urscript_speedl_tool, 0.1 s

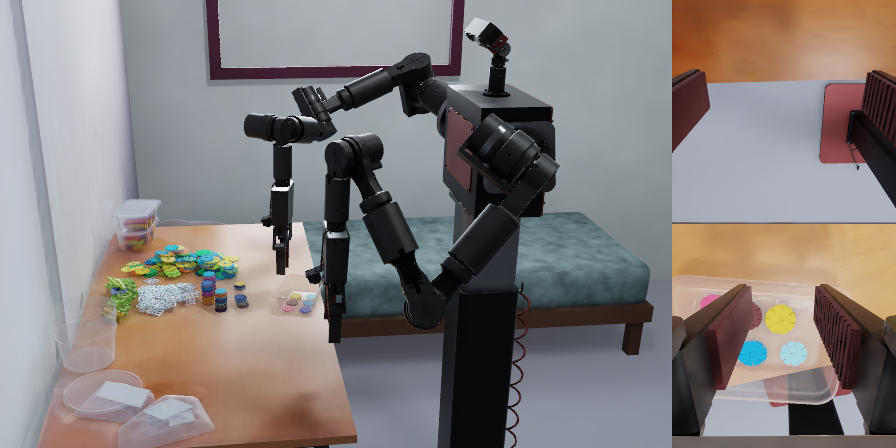R -138 764 1780, -2 100 -1, 11 1 99, 38. L -8 709 1324, -4 100 1, -10 -1 99, 86. Camera 855, 0 34 94, 100 0 0

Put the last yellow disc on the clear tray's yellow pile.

speedl(in_tool([0.215, 0.056, 0.089, 0.01, -0.08, -0.31]), a=5) # right
rq_move(141) # right
speedl(in_tool([0.000, 0.000, 0.000, 0.00, 0.00, 0.00]), a=5) # left
rq_move(0) # left
